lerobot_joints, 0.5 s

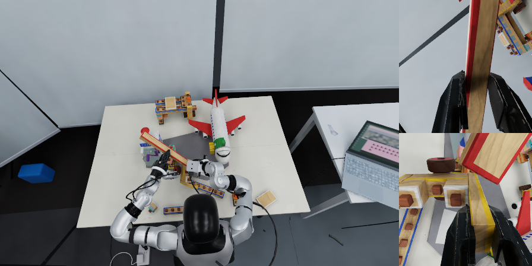R joints -76 -30 38 -28 -14 83 64, 331 17 199, 51 53 -68, 85 -18 50, 16. L joints -35 86 -13 -35 37 11 -23, 354 134 294, 92 -39 -9, 15 54 -83, 22. Camera -83 6 1153, 52 -3 -85, -9 -100 -2
{"right_j1.pos": -75.6, "right_j2.pos": -30.0, "right_j3.pos": 38.0, "right_j4.pos": -28.1, "right_j5.pos": -14.4, "right_j6.pos": 83.1, "right_j7.pos": 64.0, "right_grip.pos": 20, "left_j1.pos": -35.0, "left_j2.pos": 85.7, "left_j3.pos": -13.5, "left_j4.pos": -35.1, "left_j5.pos": 36.8, "left_j6.pos": 11.4, "left_j7.pos": -23.4, "left_grip.pos": 28}

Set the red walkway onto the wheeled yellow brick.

{"right_j1.pos": -86.5, "right_j2.pos": -28.4, "right_j3.pos": 34.2, "right_j4.pos": 0.3, "right_j5.pos": -6.0, "right_j6.pos": 82.7, "right_j7.pos": 74.6, "right_grip.pos": 0, "left_j1.pos": -35.0, "left_j2.pos": 85.7, "left_j3.pos": -13.5, "left_j4.pos": -35.1, "left_j5.pos": 36.8, "left_j6.pos": 11.4, "left_j7.pos": -23.4, "left_grip.pos": 9}
